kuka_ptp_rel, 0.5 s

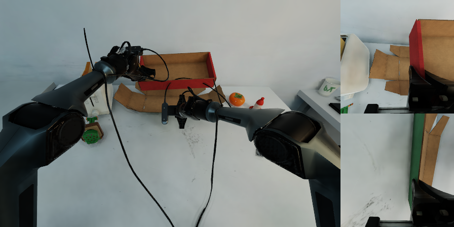R joints 33 129 -96 -40 24 -29, 518 -20 52, 69 14 -72, 72 -1 69, 3. L joints -17 125 -120 16 42 -29, 592 148 196, 74 -5 -67, 0 -100 7, 8. Camera 15 32 512, 73 -2 -68, -1 -100 2

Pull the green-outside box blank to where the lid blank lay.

R: PTP_REL {A1 -2.37, A2 3.23, A3 -15.27, A4 24.20, A5 20.69, A6 -21.16}
R: GRIP(0.0)
L: GRIP(0.0)
